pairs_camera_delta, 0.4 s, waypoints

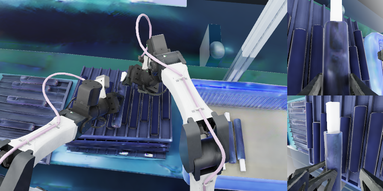R -40 -34 846, -58 24 77, 80 36 49, 62. L -93 14 870, 49 -23 84, 82 -20 -53, 31. Camera 1051, 2 -46 -89

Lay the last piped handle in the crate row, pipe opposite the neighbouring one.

R: position x=-26 y=+8 z=+36 rotation rx=+0.4 ry=-0.2 rz=-0.1 grip=+1 | L: position x=+3 y=+0 z=-1 rotation rx=+0.3 ry=+0.9 rz=+0.0 grip=-31
